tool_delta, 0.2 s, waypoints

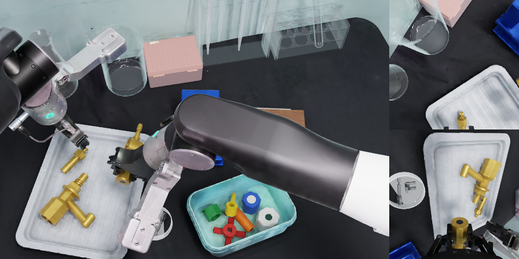R -115 761 390, -48 85 21, -85 -51 14, 23. L -219 774 471, 5 97 23, 74 12 -66, 33. Camera 852, 0 85 53, 100 0 0

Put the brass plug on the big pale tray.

R509510513498507519487 L500500500500500500501
